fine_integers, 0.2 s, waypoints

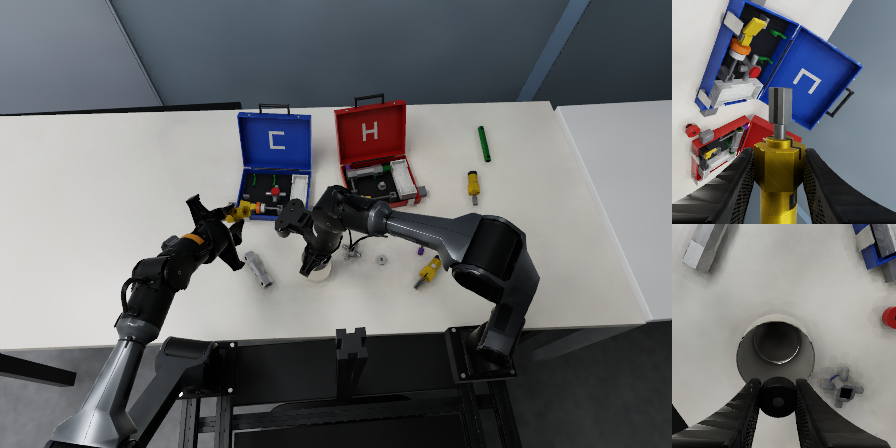R 204 37 117, 7 11 -99, 85 -53 0, 24. L 257 214 199, 81 -27 -51, 58 42 70, 32. Camera -153 26 922, 47 -3 -88, -5 -100 0
20449,3733,11738,-26826,-14939,-1793,2393,25709,21430,19856,12714,17135,3778,3247

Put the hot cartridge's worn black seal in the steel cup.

20597,4267,11537,-26764,-14847,-1834,1006,25817,21474,20186,12715,17047,3734,1852
